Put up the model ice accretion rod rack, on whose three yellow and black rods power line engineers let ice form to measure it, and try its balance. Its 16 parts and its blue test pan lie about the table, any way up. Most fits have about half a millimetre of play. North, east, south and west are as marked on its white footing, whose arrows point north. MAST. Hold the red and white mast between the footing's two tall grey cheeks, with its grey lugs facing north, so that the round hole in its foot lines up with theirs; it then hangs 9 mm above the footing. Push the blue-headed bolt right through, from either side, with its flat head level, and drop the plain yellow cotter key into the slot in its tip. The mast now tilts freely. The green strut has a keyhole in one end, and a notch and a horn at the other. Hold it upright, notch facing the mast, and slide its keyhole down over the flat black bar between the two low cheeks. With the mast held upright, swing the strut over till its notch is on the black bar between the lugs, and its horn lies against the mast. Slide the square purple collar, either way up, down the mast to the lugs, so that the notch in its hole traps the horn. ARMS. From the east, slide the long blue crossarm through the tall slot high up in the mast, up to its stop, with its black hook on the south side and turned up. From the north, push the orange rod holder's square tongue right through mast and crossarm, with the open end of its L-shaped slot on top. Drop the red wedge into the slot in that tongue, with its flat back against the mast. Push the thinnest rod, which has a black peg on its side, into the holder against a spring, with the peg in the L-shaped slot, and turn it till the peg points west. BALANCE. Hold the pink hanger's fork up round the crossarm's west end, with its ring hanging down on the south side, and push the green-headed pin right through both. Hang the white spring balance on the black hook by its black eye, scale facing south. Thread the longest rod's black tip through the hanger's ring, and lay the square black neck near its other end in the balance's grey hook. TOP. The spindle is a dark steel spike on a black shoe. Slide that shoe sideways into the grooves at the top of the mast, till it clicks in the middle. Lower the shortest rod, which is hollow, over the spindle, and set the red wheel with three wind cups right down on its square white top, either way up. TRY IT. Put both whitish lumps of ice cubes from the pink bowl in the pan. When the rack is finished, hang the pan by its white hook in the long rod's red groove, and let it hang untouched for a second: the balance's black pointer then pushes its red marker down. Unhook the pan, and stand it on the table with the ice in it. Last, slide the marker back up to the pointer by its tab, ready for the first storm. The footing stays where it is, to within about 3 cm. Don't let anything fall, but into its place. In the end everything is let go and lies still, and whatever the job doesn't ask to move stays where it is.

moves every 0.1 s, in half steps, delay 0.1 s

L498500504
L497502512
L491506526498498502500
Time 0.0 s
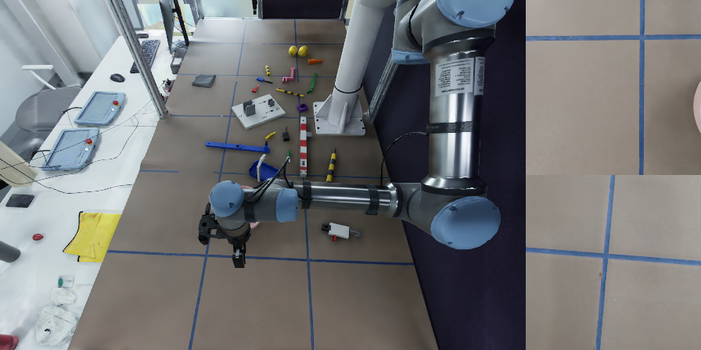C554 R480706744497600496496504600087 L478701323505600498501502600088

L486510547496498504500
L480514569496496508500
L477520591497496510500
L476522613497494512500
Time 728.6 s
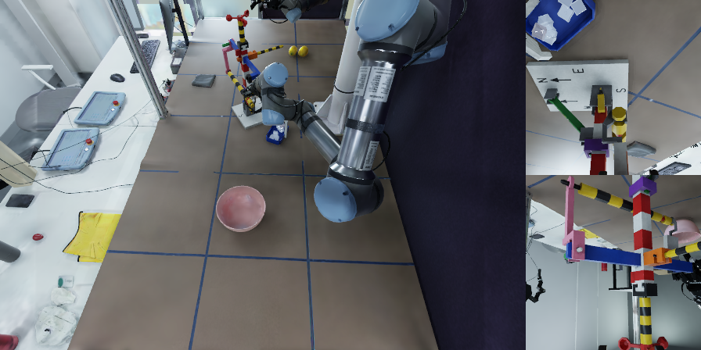C554 R486634584450522416586499448044 L483680489471571564410504456038

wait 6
L503490490
L507480480
L518454457
L525432437
L532416422
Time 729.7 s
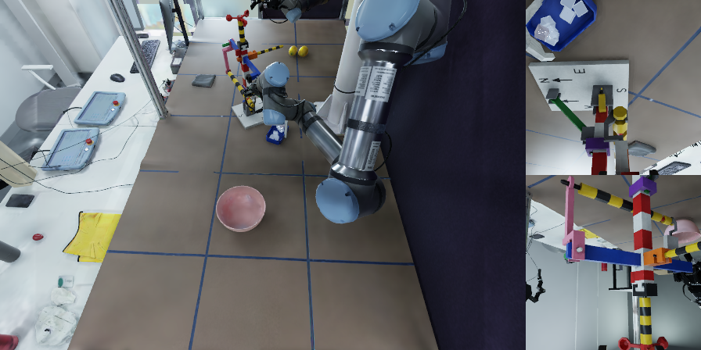C554 R486634584450522416586499448044 L484678487471571564410504456038

L537404412
L534414422
L528426432
L520450455
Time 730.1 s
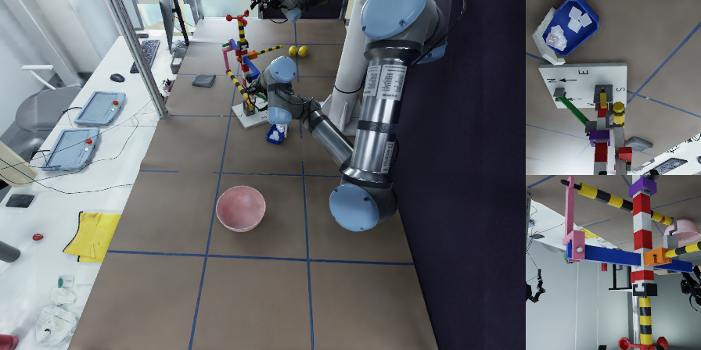C554 R486634584450522416586499448044 L488667478471571564410504456038

L513470471
L505484484
L502492492
L500496496
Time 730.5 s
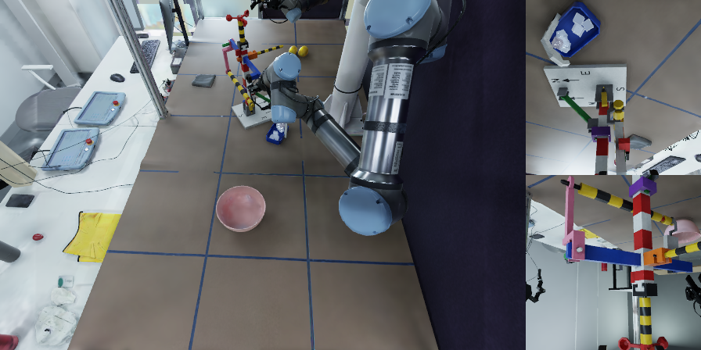C554 R486634584450522416586499448044 L490663474471571564410504456038

hold
hold
hold
hold
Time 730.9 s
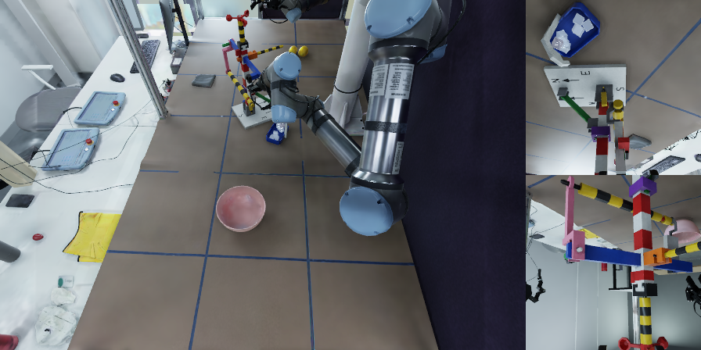C554 R486634584450522416586499448044 L490662473471571564410504456038

hold
hold
hold
hold
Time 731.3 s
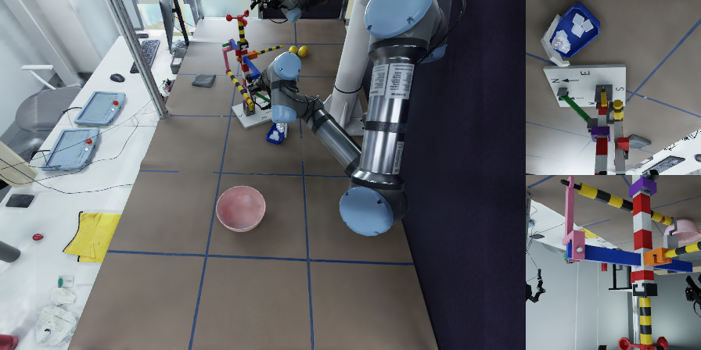C554 R486634584450522416586499448044 L490662473471571564410504456038

hold
hold
hold
hold
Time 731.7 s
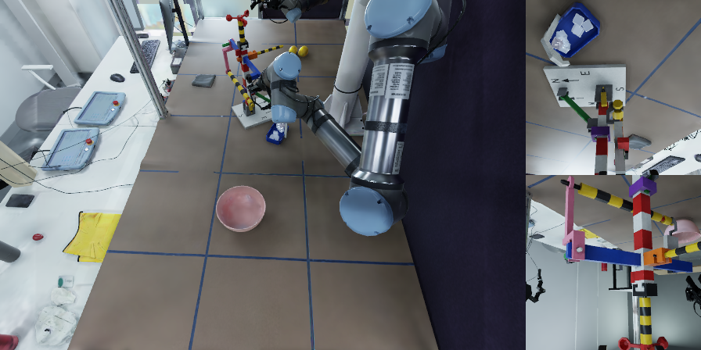C554 R486634584450522416586499448044 L490662473471571564410504456038

done
